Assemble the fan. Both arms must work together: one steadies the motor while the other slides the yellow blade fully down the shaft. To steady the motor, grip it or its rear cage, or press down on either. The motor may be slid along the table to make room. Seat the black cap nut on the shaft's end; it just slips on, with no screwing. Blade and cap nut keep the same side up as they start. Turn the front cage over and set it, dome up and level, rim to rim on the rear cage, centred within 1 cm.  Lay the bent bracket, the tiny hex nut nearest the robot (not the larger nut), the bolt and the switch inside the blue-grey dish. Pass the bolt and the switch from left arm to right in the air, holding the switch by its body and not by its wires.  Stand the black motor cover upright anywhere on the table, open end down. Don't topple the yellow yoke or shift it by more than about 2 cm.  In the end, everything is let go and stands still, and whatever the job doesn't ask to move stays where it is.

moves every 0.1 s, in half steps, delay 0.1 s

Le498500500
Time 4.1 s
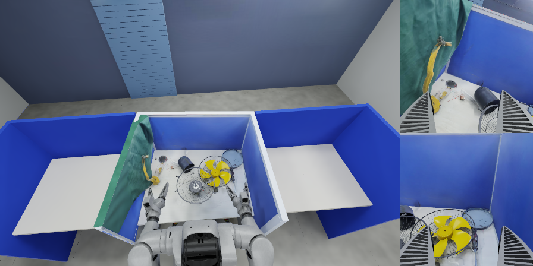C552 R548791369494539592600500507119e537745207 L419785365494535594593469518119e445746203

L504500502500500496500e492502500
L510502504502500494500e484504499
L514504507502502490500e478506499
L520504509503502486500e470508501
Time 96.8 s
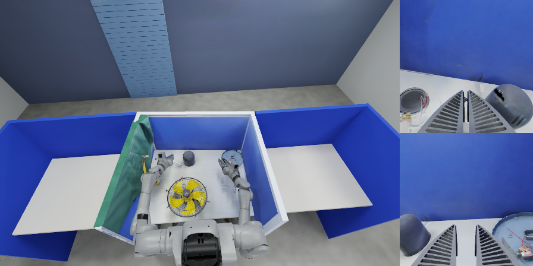C552 R528824437460533586589535528032e538787283 L431823448522558578594467497006e396772300

R393450471506474534500 L593468473487496431500
R391464477505476530500 L596470471485496431500
R385466482505478528500 L594468471485496431500
R379468486505478528500 L596466471487496429500
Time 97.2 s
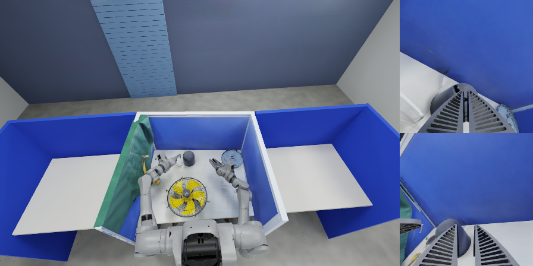C552 R507815431440519578573552544028e537787285 L448815443546547575569427504006e404778298

R379472486505480526500 L596468471487496429500e549524480
R379472486507480526500 L596468469485496431500e547522478
R379470486507480526500 L583470472485494431500
R426480492503488516500 L551484484492496460500
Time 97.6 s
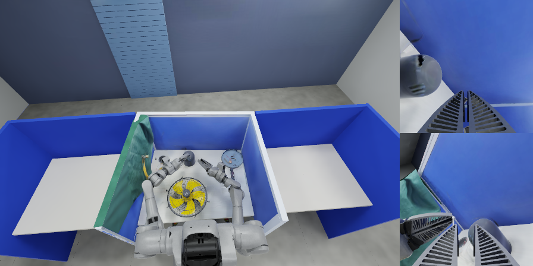C552 R484811428427505568556562555028e533786288 L466807438562526574526404512006e413782294

R472488499502496506500e504500508 L518500493497500488500
R494492500e510502502
hold
hold
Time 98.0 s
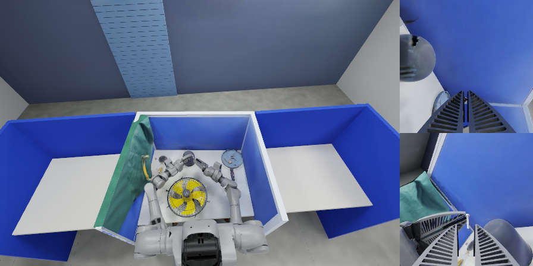C552 R478809428425500566551564558028e532785290 L471806436564521574515402515006e417784293

R496500500
hold
hold
hold
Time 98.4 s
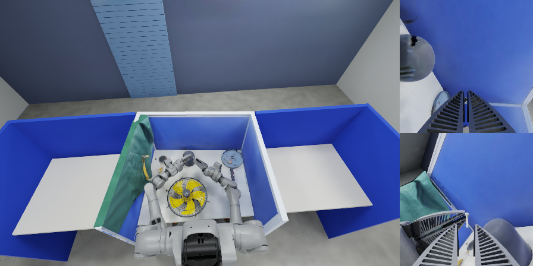C552 R478809427425500566551564558028e532785290 L471806436564521574514402515006e417784293

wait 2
R492498510
R487498517
R485496519
R487498515
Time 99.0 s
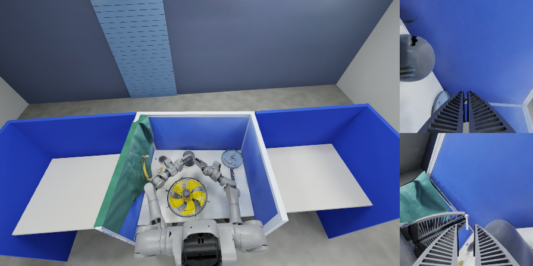C552 R476808429425500566551564558028e531785292 L470806436564521574514402515006e417784293

R489500513
R492502510
R490502509
R490502507e508500508
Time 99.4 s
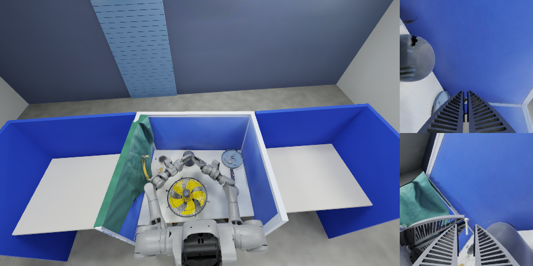C552 R474808432425500566550564558028e530784294 L470806436564521574514402515005e417784293

R490502507e510500508
R498502506
R500502504500500500495
R500500502500500500495
